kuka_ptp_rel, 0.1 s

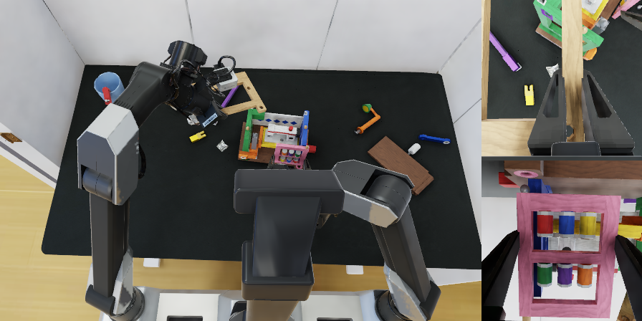R joints 54 123 -42 -47 -56 -150, 346 -80 83, 86 -10 -50, 12 99 0, 83. L joints -24 117 -116 54 -19 37, 409 98 228, 21 -51 -83, -90 -43 3, 16. Camera -30 40 968, 39 1 -92, 1 -100 -1

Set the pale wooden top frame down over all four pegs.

R: GRIP(42.4)
L: PTP_REL {A1 -0.64, A2 3.51, A3 -3.39, A4 1.46, A5 -3.85, A6 4.86}
L: GRIP(0.0)
